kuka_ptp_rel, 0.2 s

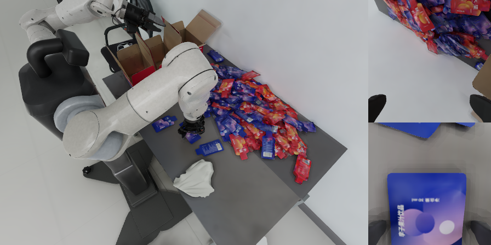R joints -150 78 107 -105 -97 -19 -18, 354 -148 13, 0 0 -100, -100 1 0, 81. L joints 129 -5 -147 -123 27 -31 -35, 452 226 374, 73 -48 -49, 6 76 -65, 82. Camera 48 -517 837, 32 45 -83, 81 -59 0

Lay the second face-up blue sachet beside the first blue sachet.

R: PTP_REL {A1 0.19, A2 -0.07, A3 0.03, A4 -0.06, A5 0.14, A6 -0.08, A7 -0.13}
R: GRIP(79.6)
L: GRIP(82.4)
